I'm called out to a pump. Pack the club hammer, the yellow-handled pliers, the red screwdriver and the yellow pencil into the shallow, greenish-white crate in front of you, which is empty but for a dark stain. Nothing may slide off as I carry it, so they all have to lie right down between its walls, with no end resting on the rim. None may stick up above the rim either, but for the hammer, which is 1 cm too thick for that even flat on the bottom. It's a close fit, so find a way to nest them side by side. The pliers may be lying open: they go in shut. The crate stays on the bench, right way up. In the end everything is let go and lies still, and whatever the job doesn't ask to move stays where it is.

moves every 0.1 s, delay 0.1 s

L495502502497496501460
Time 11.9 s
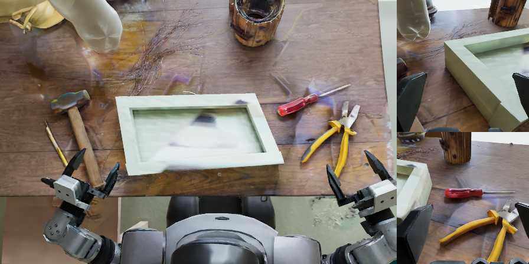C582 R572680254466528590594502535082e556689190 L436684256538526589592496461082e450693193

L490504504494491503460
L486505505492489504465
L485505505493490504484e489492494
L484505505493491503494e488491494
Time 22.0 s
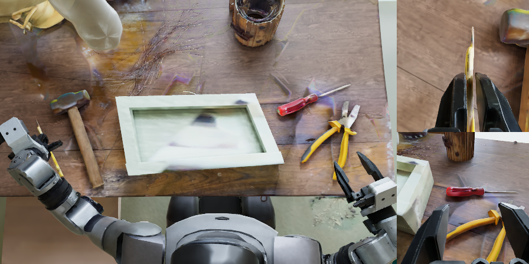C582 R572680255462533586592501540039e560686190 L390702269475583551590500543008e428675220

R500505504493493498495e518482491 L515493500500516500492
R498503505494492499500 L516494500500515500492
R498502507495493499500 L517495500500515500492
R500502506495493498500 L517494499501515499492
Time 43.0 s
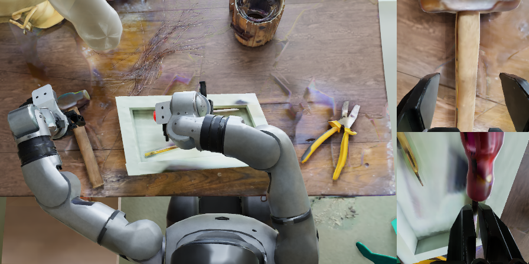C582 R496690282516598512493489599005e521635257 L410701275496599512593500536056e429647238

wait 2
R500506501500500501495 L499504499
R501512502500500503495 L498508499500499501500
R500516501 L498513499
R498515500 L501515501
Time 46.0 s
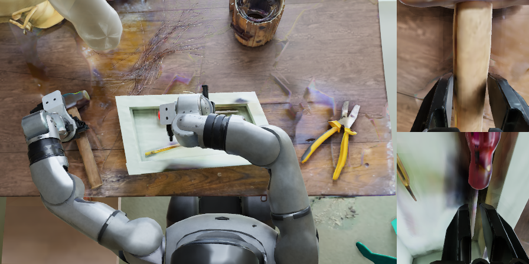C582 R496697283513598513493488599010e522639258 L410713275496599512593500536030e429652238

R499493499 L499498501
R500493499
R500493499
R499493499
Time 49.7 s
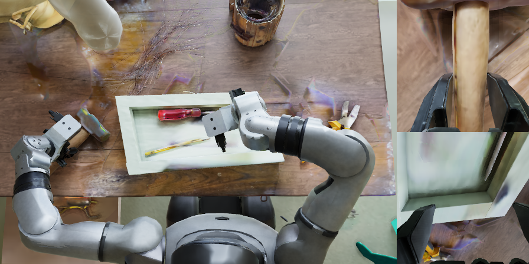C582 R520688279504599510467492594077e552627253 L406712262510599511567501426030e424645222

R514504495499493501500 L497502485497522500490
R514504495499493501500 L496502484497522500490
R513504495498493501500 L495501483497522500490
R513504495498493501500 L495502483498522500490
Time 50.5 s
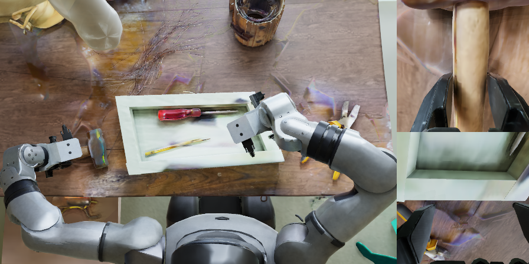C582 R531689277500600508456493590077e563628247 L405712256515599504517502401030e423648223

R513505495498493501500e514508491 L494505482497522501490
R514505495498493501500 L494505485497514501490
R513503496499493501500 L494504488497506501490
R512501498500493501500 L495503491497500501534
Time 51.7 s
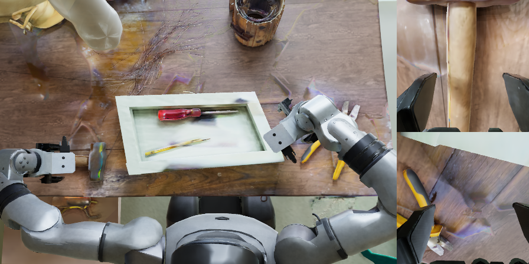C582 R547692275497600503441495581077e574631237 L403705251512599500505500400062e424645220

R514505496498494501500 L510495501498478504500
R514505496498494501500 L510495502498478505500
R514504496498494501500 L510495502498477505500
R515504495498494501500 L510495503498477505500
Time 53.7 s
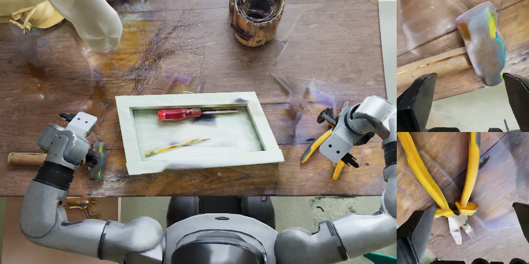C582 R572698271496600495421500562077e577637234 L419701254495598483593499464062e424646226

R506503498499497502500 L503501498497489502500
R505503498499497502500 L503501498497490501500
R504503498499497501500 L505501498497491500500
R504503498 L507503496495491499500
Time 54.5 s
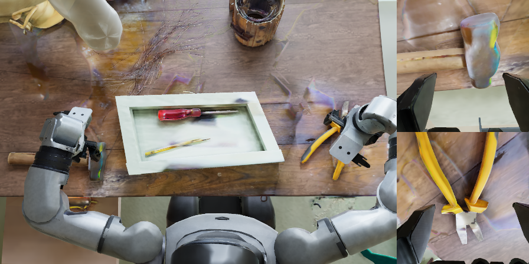C582 R576699270496600493418500558077e576639237 L420700255496597478599500485062e427642232

R504504498498497501500 L506503497496493499500
R504504497498497501500 L505502497496493500500
R504503497499497501500 L506501497496493499500
R504503497499497501500 L505502497495493499500
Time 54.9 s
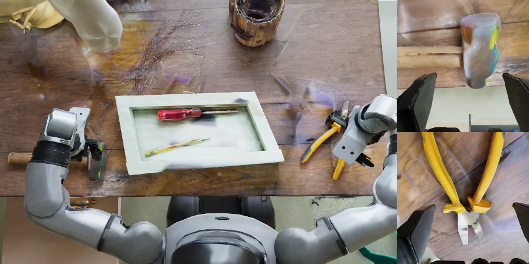C582 R577700270496600492416501555077e575640238 L421701255498597475600500493062e428641234

R504504497499497501500 L505502497496493499500
R502503498 L504501498497495500500
R501502497 L504500498498498499500
R499502498 L504501498
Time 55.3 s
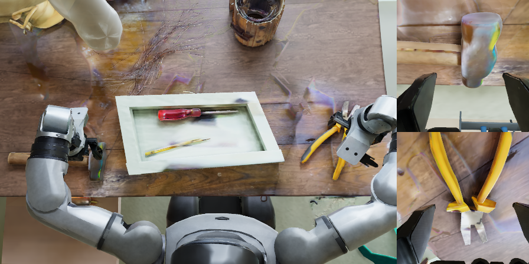C582 R578700270496600491415501552077e575641239 L421701255500596473600500500062e429641236

R499502498 L504501499
R499502498 L504500500
R499502498 L503500499
R499502499
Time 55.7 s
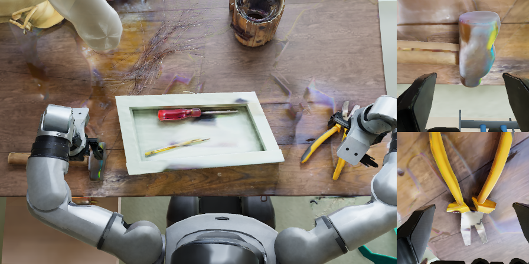C582 R578700269496599491415501552077e575641239 L422701254500596472600500499062e429641236

hold
hold
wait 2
R500503499 L502502505497500501500
R500507499499500500500 L504503511494499501500
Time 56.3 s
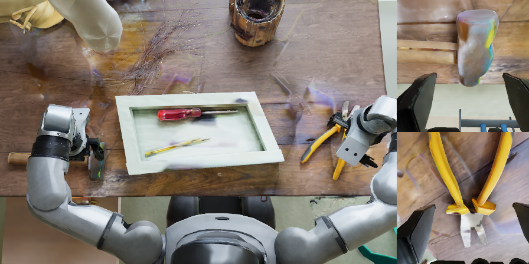C582 R578701269495599491415500553077e575642239 L423701255501596471600498499062e431641238

R501508499 L502504512493498502500
R501509500 L495508506496498503500
R502509500 L494512502499498502500
R501511501 L495515499
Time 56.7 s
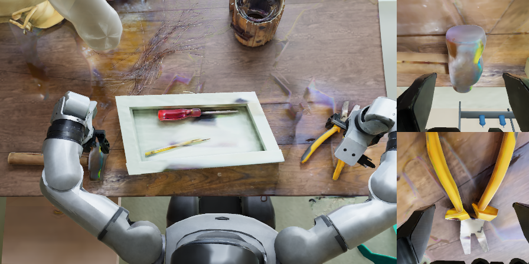C582 R578704269494599489415501552077e575643240 L424704257501593464600499500062e434643244

R501511501 L498516502e504504505
R501507501 L500511503e504500505
R502509501 L499511501
R501512500 L497513499
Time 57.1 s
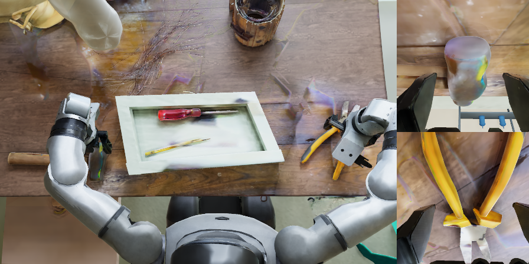C582 R578708269494599490415500552077e574645240 L424709258501594465600499500062e435645245

R502513500 L498513499
R502511501 L498511500
R502508501 L498508499
R502505500 L498506497
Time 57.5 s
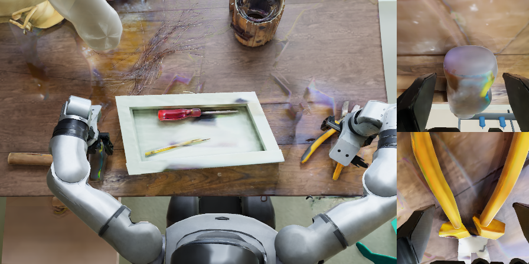C582 R578712269494599490415500552077e574647241 L424713258501594465600499499062e435647246

R502503500 L498504497
R501502500 L498503497
R501501500499500500460 L498501497499499501460
R501501500500500500460 L498500496499499501460
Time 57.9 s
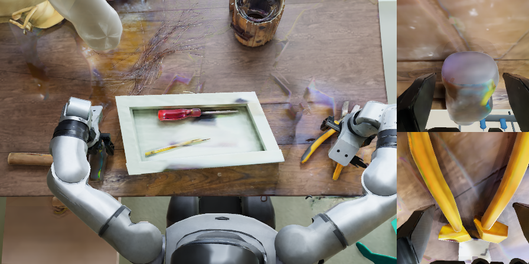C582 R578713269495599490415501552064e574648241 L424714257500594466600499499049e435647245

R501500499500500500460 L498500497499499501460
R501500499500500499460 L498500497499499500460
R501500499499499499460 L498500497499499500460
R501500499499499499460 L498500497499499501460
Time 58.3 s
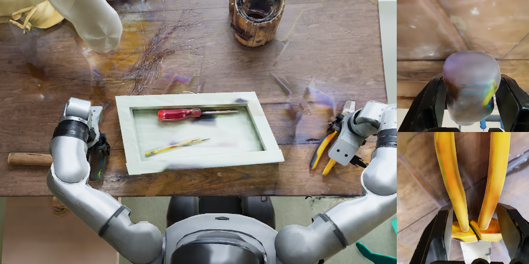C582 R578713270494599490415500552040e574648241 L424714257500594466600500499041e435648245

R501500499499500500460 L498500498
R501494499 L498494498
R501488499 L498488498
R500484500 L499483499
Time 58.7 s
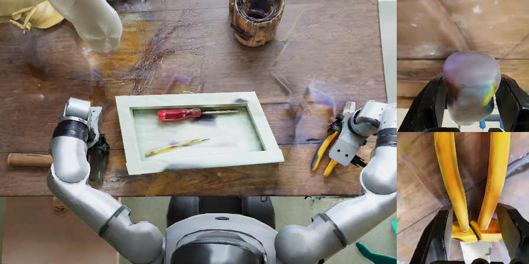C582 R579712268496599488415503552040e574647241 L424713256501594465600499500041e434647245

R497482503 L499480501
R496482503 L498480502
R496481503 L498479502
R496481503 L497479502e503483499
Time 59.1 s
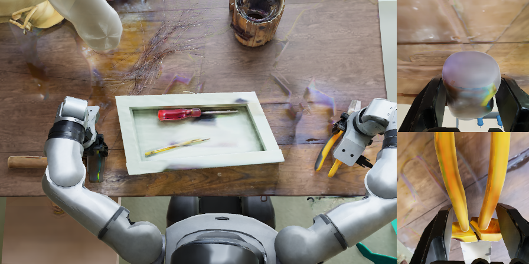C582 R579706269496599488415503552040e574644240 L424708256502593465600498501041e434643244

R497483502 L497480502e504483499
R497490502 L498487501
R497495502 L500495500
R498497503 L500497502
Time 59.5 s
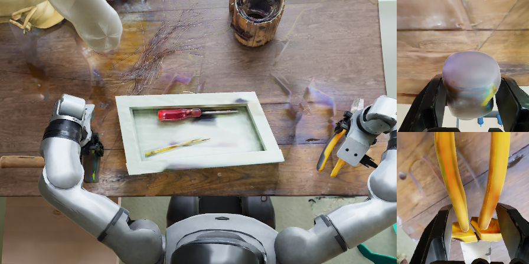C582 R579702268496599488415503552040e574643240 L423704256501593464600499501041e435640244

R497498504 L501497504
R497498504 L500496504
R498498504 L500496504
R498498504 L500497504
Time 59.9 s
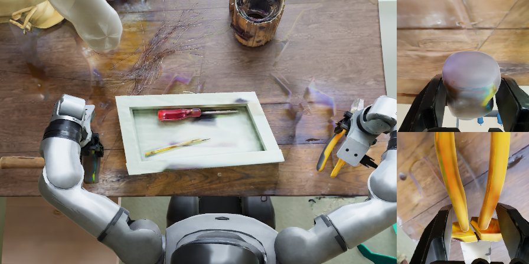C582 R579702269495599488415502552040e574642240 L424703256501593464600499501041e435640244

R498498503 L500498502
R499499502 L500498502
L500499501
L499499501
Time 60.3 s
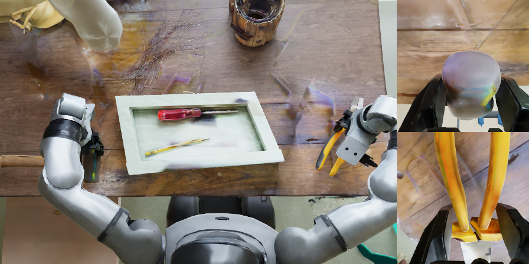C582 R578702269494599489415501552040e574642240 L424703257501594465600499500041e435639244

hold
hold
hold
hold
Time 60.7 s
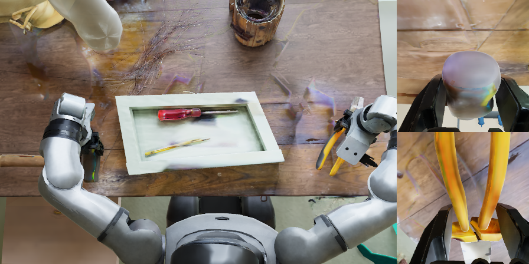C582 R578702269495599489415501552040e574642240 L424703257501594465600500500041e435639244

hold
L500495500500503500490
L501489500500506500490
L501490500500506500490
L501490497499508500490
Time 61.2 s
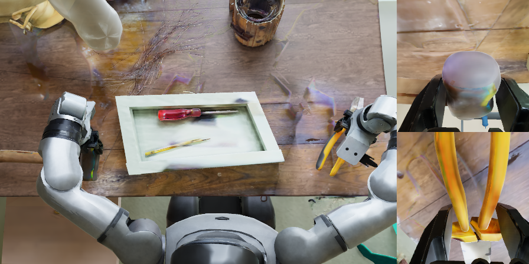C582 R578702269495599489415501552040e574642240 L424700258499594466600499495041e435637243

L501489496499510500490
L503486497500514500490
L505487497501517501490
L507488496501520500490
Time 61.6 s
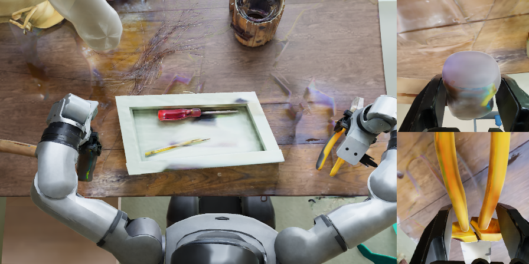C582 R578702269495599489415501552040e574642240 L425695257494595468598499481041e434633240

L508489497501522500490
L508491498501524500490
L509493499502524499490
L510494499502524499490
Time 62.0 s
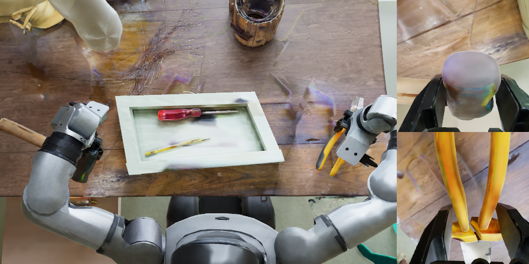C582 R578702269495599489415501552040e574642240 L427691256488595473590500457041e433630235

L511494499501525499490
L512495500501525499490
L511496501501525499490
L511497501501525499490
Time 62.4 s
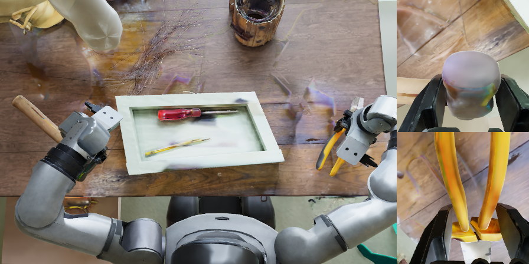C582 R578702269495599489415501552040e574642240 L431688256483596479576499435041e432628231

L512497501501525499490e494504492
L513497502501526499490e493506492
L513496504502526499490
L513494508503527500490
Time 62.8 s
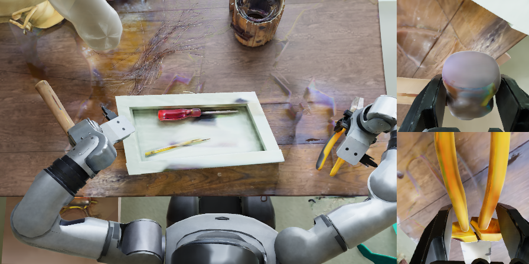C582 R578702269495599489415501552040e574642240 L434688255480597484556498417041e430628228

L513495507502527500490
L513498503500526500490
L514498503500526499490e495508496
L514498504501526500490e494510497
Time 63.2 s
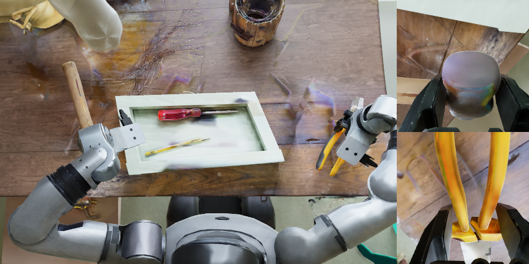C582 R578702269495599489415501552040e574642240 L438687256478597491531499405041e429629226

L514497506502527501490
L515494511504528501490
L515496509503527501490
L515497506501527501490
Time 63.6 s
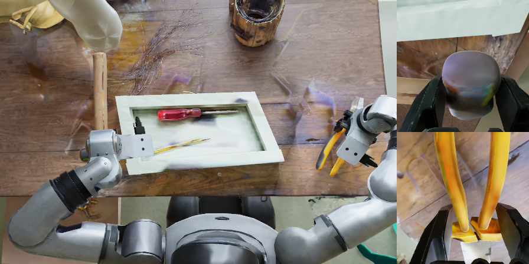C582 R578702269495599489415501552040e574642240 L442686257476597498504499400041e428631225

L515498506501527501490
L514498507502527502490
L514499506501527502490
L514499506502527502490
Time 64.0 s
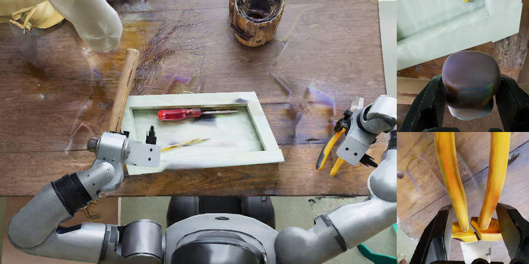C582 R578702269495599489415501552040e574642240 L446686259476597505476499403041e428631225

L514499507502526502490
L515499507503526503490
L515499508503526503490e500504503
L515499508503527503490e499505503
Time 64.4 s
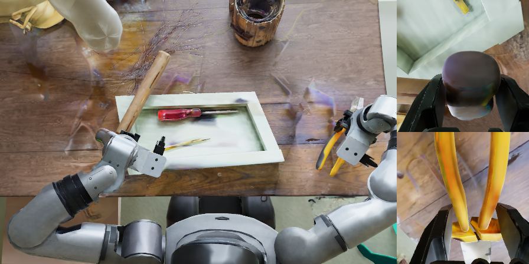C582 R578702269495599489415501552040e574642240 L449687261476596513451499413041e428631225

L515498508504527503490
L512494510506520502490
L512497507504518501490
L511499505503518501490
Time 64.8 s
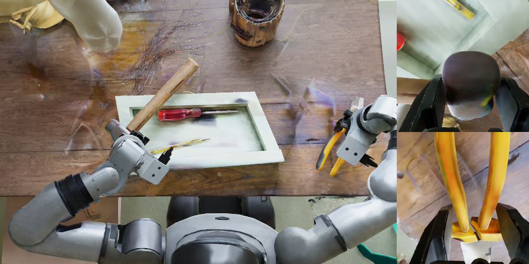C582 R578702269495599489415501552040e574642240 L452687262477595520433499426041e428632225

L511499506503517501490
L510500506503517501490
L510500505503516501490
L510500505503516501490
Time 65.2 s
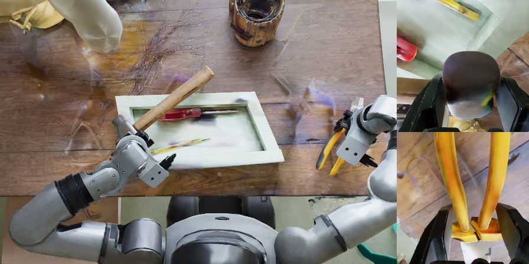C582 R578702269495599489415501552040e574642240 L455687264480594527420500440041e428632225

L507500503502512501490
L507501502502512501490
L507501503502512501490
L508500504503513500490
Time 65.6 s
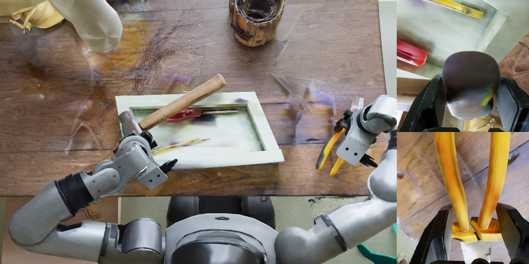C582 R578702269495599489415501552040e574642240 L456688265482593531413500450041e428632225

L508500503502513501490
L506500503502510500490
L506501502502510500490
L506501502502511500490
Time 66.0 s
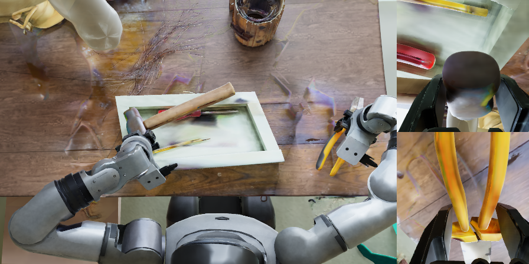C582 R578702269495599489415501552040e574642240 L458688266485593535408501460041e428633225

L507501503502514500490
L507500503502513500490
L507501503502514500490
L507502502503516500490
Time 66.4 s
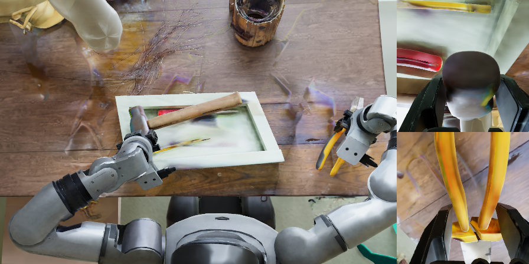C582 R578702269495599489415501552040e574642240 L459689267490592538404501473041e427633225

L507503502502517500490
L505501501502511500490
L504500500501506500490
L503499500
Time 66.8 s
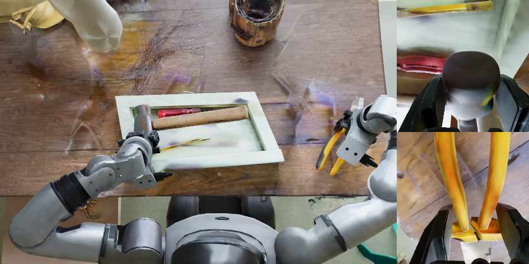C582 R578702269495599489415501552040e574642240 L460690268495591541401501485041e427634224

L503499499
L503499499
L503499499
L503498500
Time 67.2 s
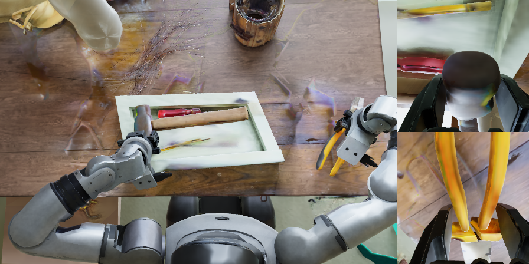C582 R578702269495599489415501552040e574642240 L460690268495591541401501486041e427634224

L503498501
L502499500
hold
hold
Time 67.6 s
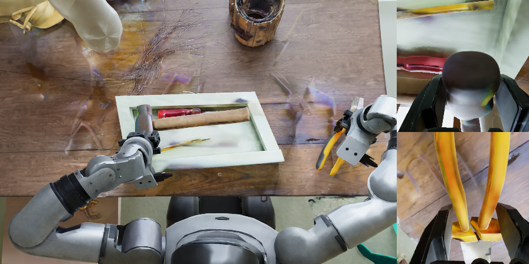C582 R578702269495599489415501552040e574642240 L461689268496591542401501487041e427634224

hold
hold
L500506500
L501512499500498499490
L501514499
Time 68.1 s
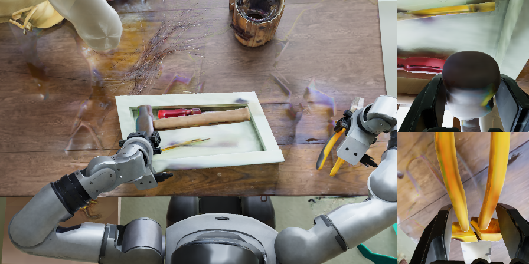C582 R578702269495599489415501552040e574642240 L461691268496591541401502486041e427634225

L500515499
L500515501
L500516501
L500516501
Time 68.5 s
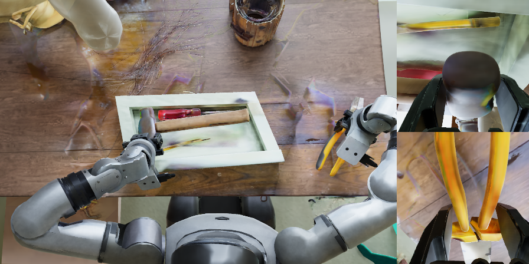C582 R578702269495599489415501552040e574642240 L461697267496591541401502485041e427635227

L500515501e500509507
L500512502501498500490e500509507
L501507505502497500490
L501501508504497500490
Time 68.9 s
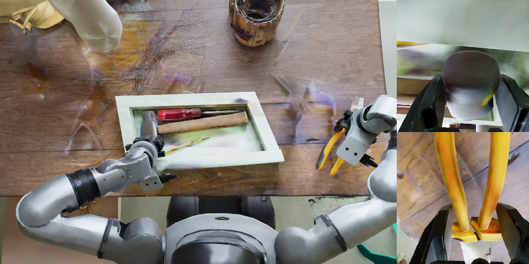C582 R578702269495599489415501552040e574642240 L461702267495592540401502483041e428637230

L499502504502497500490
L498503501
L499503500
L499503499500500501514
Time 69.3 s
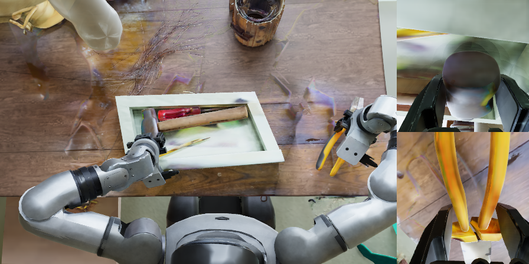C582 R578702269495599489415501552040e574642240 L461702268495591542402503481040e428637232

L499503499500501501509
L499503498500501501507
L499503497
L498503496
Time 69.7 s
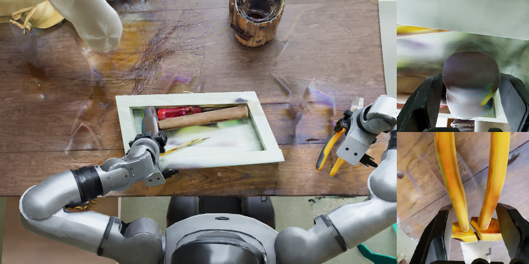C582 R578702269495599489415501552040e574642240 L461702269495590543402503481049e428637232

L498503496
L498497496
L498491496
L498486497
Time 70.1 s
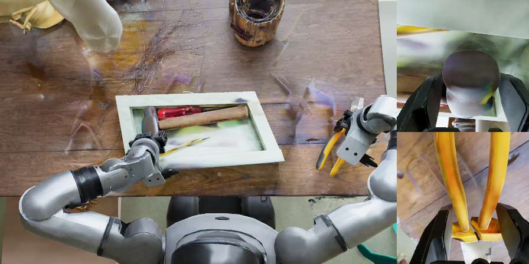C582 R578702269495599489415501552040e574642240 L461701269495590544402503482049e428637231

L499485497
L500485496
L500486495497500500500
L500486495497500500500
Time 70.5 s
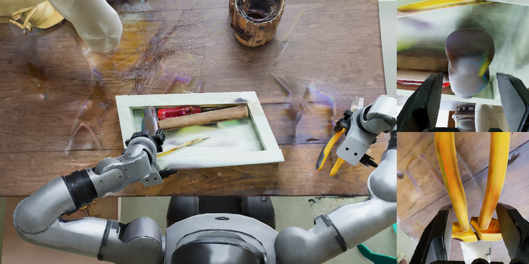C582 R578702269495599489415501552040e574642240 L461695270495589545402503482049e427636227

L499487495497500500500
L499493495497500500500
L500498496497501500500
L500501496
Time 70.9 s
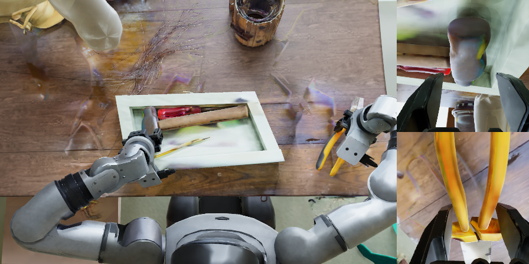C582 R578702269495599489415501552040e574642240 L461691269495590544402504481049e427635225

L500501497
L500501497
L500501497
L500500498
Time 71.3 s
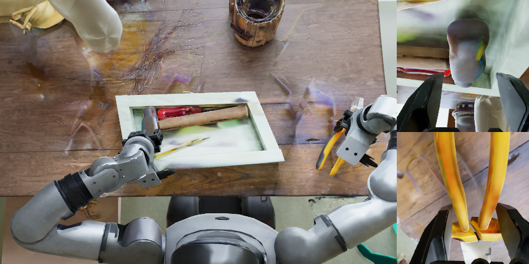C582 R578702269495599489415501552040e574642240 L461691269495590543402503482049e427635225

hold
hold
hold
hold
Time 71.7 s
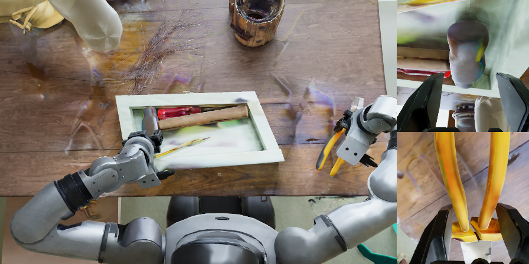C582 R578702269495599489415501552040e574642240 L461691268495590542402503482049e426636224

R498494500500501500490 L496500500499500500500
R497488500500502500490 L493499500498500500500
R496485500500503501490 L491499500
R493487500500504501490 L491499500498501499500
R491487499500504500490 L491499500498501499500
